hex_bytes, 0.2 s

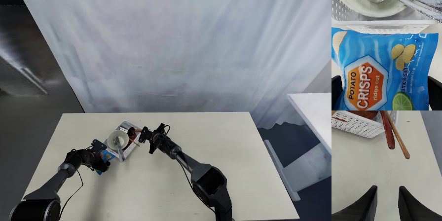R -37 799 501, -19 78 59, 37 -50 78, 23. L -319 854 386, 9 92 39, 86 12 -49, 93. Camera 955, 2 75 66, 100 -3 0

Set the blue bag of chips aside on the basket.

8967D086D760792692C7377981E8FD80080080016C
